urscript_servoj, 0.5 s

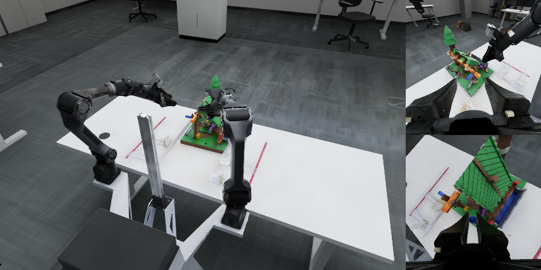R joints 27 105 -77 25 36 -24, 397 -35 186, 34 43 -83, 59 -79 -17, 14. L joints -7 68 -48 -61 37 71, 322 132 279, 63 -57 -52, -68 -74 -1, 59. Camera -614 -423 926, 72 31 -62, 38 -92 -1
servoj([0.4715, 1.8261, -1.3473, 0.4435, 0.6259, -0.4114]) # right
rq_move(219) # right
servoj([-0.1154, 1.1839, -0.8438, -1.0670, 0.6393, 1.2357]) # left
rq_move(104) # left

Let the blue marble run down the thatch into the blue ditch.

servoj([0.2616, 2.0466, -1.5728, 1.1043, 0.8153, -1.2112]) # right
rq_move(232) # right
rq_move(103) # left
